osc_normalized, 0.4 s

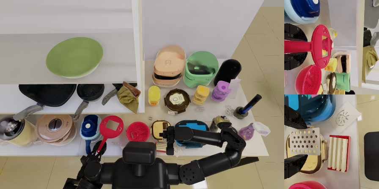R 306 -186 108, 31 -1 -95, 3 100 0, 63. L 224 274 159, 92 -34 -21, -35 -94 0, 26. Camera -126 -30 1321, 55 2 -83, 2 -100 -2

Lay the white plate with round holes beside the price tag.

[-0.072, -0.369, -0.010, 0.000, 0.000, 0.000, 0.06, 0.000, 0.000, 0.000, 0.000, 0.000, 0.000, 1.00]
